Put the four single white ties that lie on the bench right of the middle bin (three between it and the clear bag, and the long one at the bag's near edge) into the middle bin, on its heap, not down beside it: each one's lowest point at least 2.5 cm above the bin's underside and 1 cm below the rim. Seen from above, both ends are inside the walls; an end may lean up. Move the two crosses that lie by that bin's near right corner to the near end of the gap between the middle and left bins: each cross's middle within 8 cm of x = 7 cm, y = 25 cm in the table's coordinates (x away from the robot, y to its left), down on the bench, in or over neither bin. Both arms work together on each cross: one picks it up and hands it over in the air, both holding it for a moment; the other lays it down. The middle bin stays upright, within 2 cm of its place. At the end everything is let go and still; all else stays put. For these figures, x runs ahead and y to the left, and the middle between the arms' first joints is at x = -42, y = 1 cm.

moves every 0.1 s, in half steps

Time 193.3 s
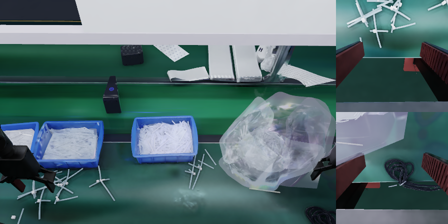C551 R625709350501600503600499497087e650677301 L398709338501600498600499499085e369680301

R500500500502492501500 L514500504502506501500
R500502500504484501500 L529498508504512501500
R500502500508466502500 L539498508504520501500e484478512
R502504501512454503500e557490472 L544498512504524499500e477472515
R502506499514446504492e571488459 L552498514504530499500
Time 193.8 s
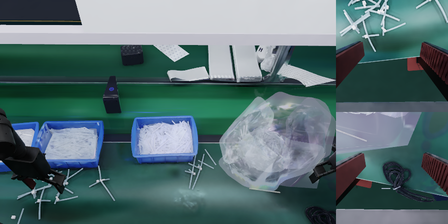C551 R623709350496600509596501527086e656677297 L406709340500600500599500483085e369677303

R505508495514436504492 L566498515504534499500
R503512495515436506484 L589496522507544498500e523478537
R502516492516438508485 L607498526507554496500e529474541
R500518492512448509484 L612498530512560493500
R501518490510460509490 L616496533515560490500
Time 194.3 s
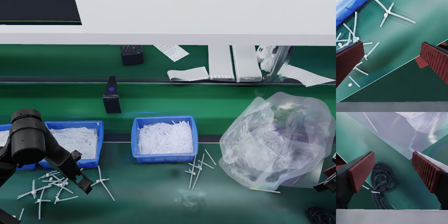C551 R622712349482597516566500575060e668678284 L430710345505600507580500440085e375674310

R498524491509468513486 L612496532517554484500
R495530488510472515489 L608496531520550480500
R491534487510480517484 L592496526518540478500
R490536485508484517491 L581496521514534477500
R481546487512488524484 L570496518512528476500
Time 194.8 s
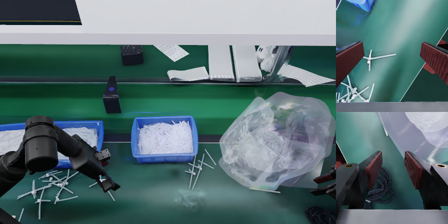C551 R619718347466592519547499588038e669684271 L453709351525596515550500414085e377675311

R471556486515490531488 L564494517513524474500
R471554486512494532491 L560496516511520474500e497532464
R471542492511498530500 L559496513511516474500e501534463
R473530499509496527500 L558494509509514473500
R472524503508494525500e478516467 L556494507510514472500
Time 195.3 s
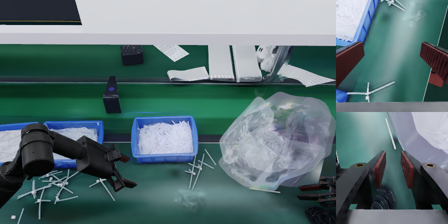C551 R610729347439575526538499592025e661694252 L471708354552584517531501405085e376683301

R462520513510486534500 L554494506508512471500
R452520518512478540500 L552496506506508470500
R458514520507482535500 L547496504505506472500
R464508517504486526500 L543496501505504474500
R466508518503486519500 L532496502505502481500
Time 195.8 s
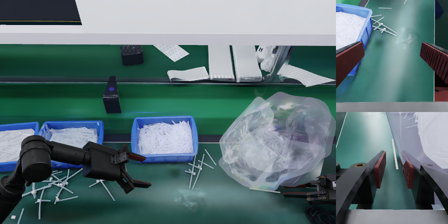C551 R600732351418554520524499597025e656696256 L483708354570570516523500403085e375690290

R464512517503484519500 L524498502504500485500
R467512516502488515500 L514496504502500492500
R470514513499494510500 L503498503
R484510506 L500496506
R498504501 L500496506
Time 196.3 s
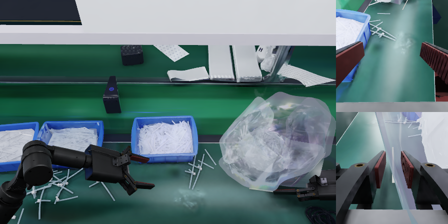C551 R592735354411543513515499599025e652696265 L486708353574565517522500402085e376692286

L498496506
L498496506
R502502499 L499498504
R502502499
hold
R492510500500502500500
R479518503500506500500
R481526501498504499494
R490530499498502499494
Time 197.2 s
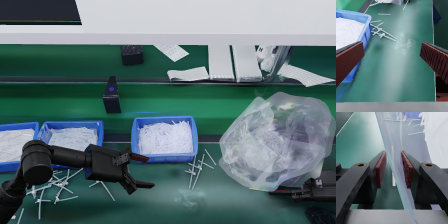C551 R589738355411544515517500599021e650697264 L486708354574565517522500403085e376692286

R498526501500502500495
R500520500
R501510498500500500492
R500506500501500498492
R500506500501500498488
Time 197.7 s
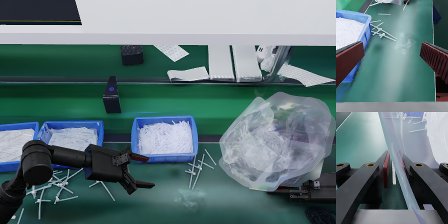C551 R588740355411543516517499599010e649698264 L486708354574565517522500403085e376692286

R502506501501500498494
R502504501
R501504502
R503506503
R504506501
R506492502
R508482500
